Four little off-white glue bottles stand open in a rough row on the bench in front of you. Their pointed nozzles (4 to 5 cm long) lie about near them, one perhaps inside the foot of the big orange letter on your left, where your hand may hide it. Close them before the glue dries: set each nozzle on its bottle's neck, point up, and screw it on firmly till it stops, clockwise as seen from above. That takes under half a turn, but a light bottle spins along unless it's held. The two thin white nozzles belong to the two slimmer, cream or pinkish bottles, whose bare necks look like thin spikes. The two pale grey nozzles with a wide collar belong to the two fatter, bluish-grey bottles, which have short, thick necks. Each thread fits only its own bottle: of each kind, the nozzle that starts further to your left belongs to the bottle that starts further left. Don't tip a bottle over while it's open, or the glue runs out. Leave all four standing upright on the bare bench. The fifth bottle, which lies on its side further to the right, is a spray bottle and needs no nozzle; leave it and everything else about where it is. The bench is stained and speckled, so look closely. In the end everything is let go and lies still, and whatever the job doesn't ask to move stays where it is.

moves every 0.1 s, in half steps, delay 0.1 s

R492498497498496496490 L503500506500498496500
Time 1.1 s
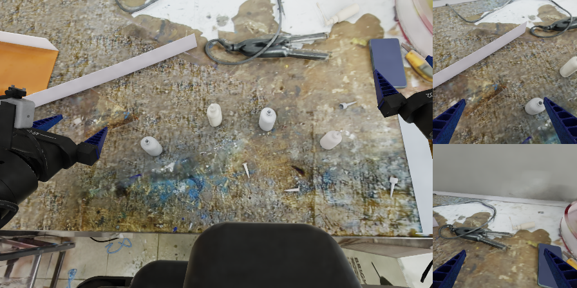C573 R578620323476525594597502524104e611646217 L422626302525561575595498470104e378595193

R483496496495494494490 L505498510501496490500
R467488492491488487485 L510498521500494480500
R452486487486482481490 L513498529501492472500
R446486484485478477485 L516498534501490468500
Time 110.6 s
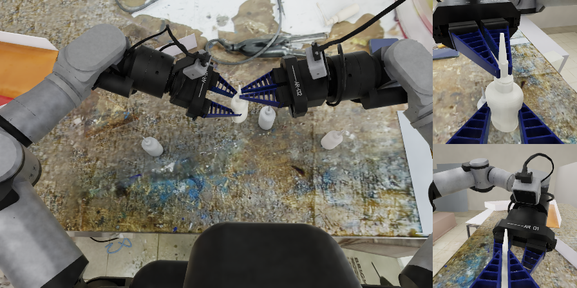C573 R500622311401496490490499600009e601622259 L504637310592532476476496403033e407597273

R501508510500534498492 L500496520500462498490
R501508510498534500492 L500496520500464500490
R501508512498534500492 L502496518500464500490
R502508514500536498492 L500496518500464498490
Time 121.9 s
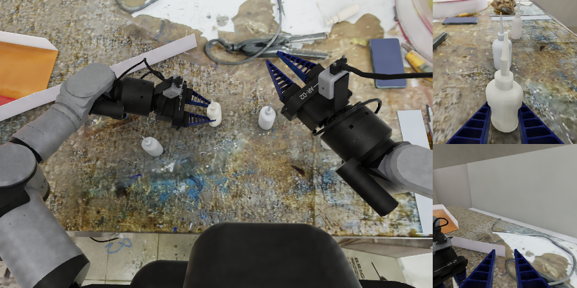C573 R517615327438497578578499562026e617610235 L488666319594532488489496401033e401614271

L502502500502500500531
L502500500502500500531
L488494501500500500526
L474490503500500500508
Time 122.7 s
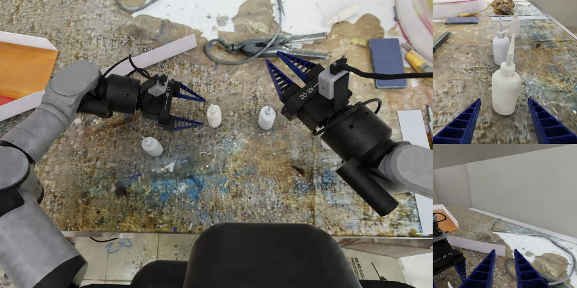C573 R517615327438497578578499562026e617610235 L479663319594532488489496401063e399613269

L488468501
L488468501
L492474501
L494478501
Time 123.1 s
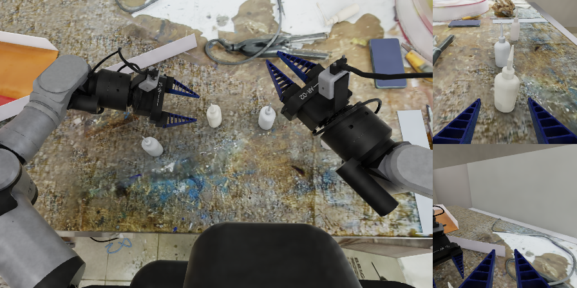C573 R517615327438497578578499562026e617610235 L476658320594532488489496401063e398610268

L496486502
L498488500
L498486500
L498484500
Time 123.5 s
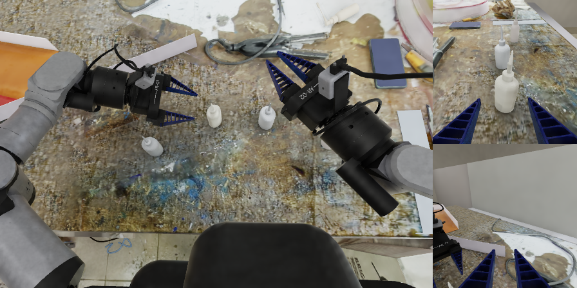C573 R517615327438497578578499562026e617610235 L475656320594532489489496401063e397609268

L500486500
L500486500
L498486500
L500490500
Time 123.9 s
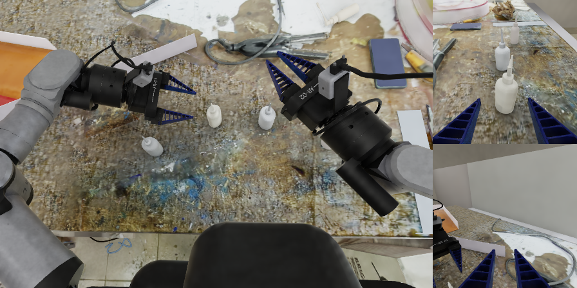C573 R517615327438497578578499562026e617610235 L475654320594532488489496401063e397608268

L500494500
L500494500
L500496500
L502496500
L502496500
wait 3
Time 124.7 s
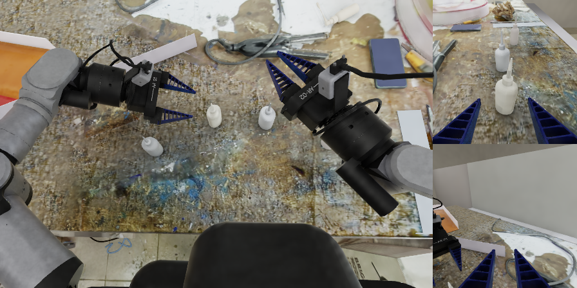C573 R517615327438497578578499562026e617610235 L475653320594532488489496401063e397608267

hold
hold
hold
hold
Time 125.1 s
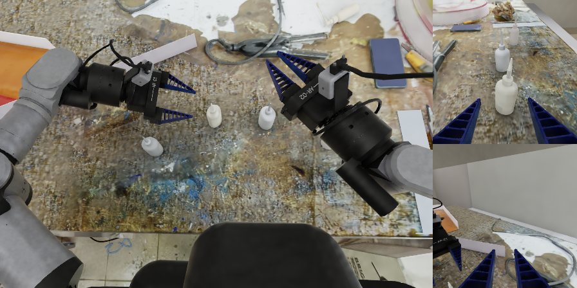C573 R517615327438497578578499562026e617610235 L475653320594532488489497401063e397608267

hold
hold
hold
hold
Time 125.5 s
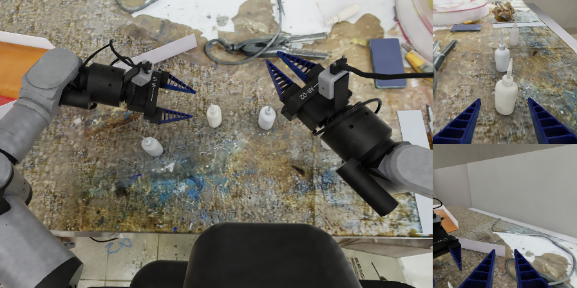C573 R517615327438497578578499562027e617610235 L475653320594532488489497401063e397608267

hold
hold
hold
hold
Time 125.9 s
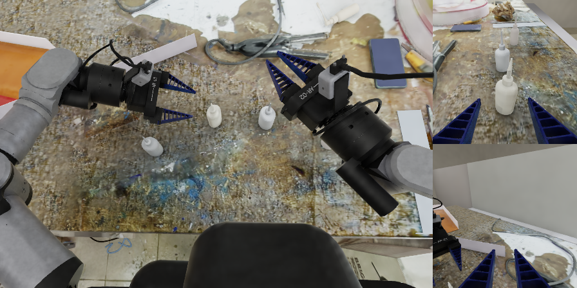C573 R517615327438497578578499562027e617610235 L475653320594532488489497401063e397608267

done
